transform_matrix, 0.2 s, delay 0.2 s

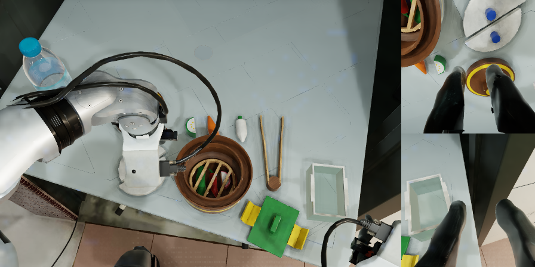R 230 -300 109, 82 -32 -47, -36 -93 0, 26. L 331 77 130, 17 2 -98, -14 99 0, 19. Camera 88 -32 681, 43 5 -90, 11 -99 0
right matrix: 0.434 -0.363 0.824 0.230 -0.171 -0.932 -0.321 -0.300 0.885 -0.002 -0.466 0.109; gripper: 0.026
left matrix: -0.975 -0.138 0.173 0.331 -0.137 0.990 0.021 0.077 -0.174 -0.003 -0.985 0.130; gripper: 0.019

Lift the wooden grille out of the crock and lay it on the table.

right matrix: 0.433 -0.364 0.825 0.230 -0.171 -0.931 -0.321 -0.300 0.885 -0.002 -0.466 0.109
left matrix: -0.974 0.160 0.158 0.313 0.157 0.987 -0.027 0.013 -0.160 -0.001 -0.987 0.133; gripper: 0.015
